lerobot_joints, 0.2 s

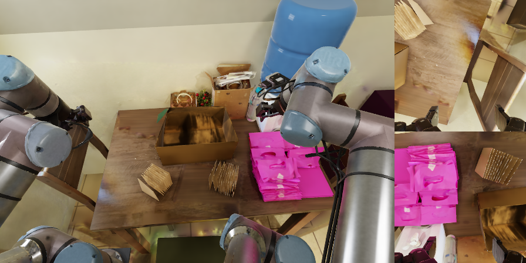R joints 62 -124 113 -99 -79 -20, 380 -303 383, 40 1 -92, 9 100 4, 78. L joints 69 -122 111 -95 -77 -39, 376 369 380, 35 11 -93, -34 94 -1, 77. Camera -92 -43 897, 64 0 -77, -3 -100 -2
{"right_j1.pos": 62.3, "right_j2.pos": -123.7, "right_j3.pos": 112.9, "right_j4.pos": -99.2, "right_j5.pos": -79.2, "right_j6.pos": -19.8, "right_grip.pos": 89, "left_j1.pos": 68.6, "left_j2.pos": -122.3, "left_j3.pos": 111.4, "left_j4.pos": -95.4, "left_j5.pos": -76.9, "left_j6.pos": -38.9, "left_grip.pos": 88}

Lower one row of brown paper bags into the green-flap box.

{"right_j1.pos": 81.2, "right_j2.pos": -116.8, "right_j3.pos": 114.0, "right_j4.pos": -101.8, "right_j5.pos": -86.6, "right_j6.pos": 4.2, "right_grip.pos": 72, "left_j1.pos": 68.5, "left_j2.pos": -118.4, "left_j3.pos": 112.4, "left_j4.pos": -90.7, "left_j5.pos": -80.5, "left_j6.pos": -66.5, "left_grip.pos": 72}
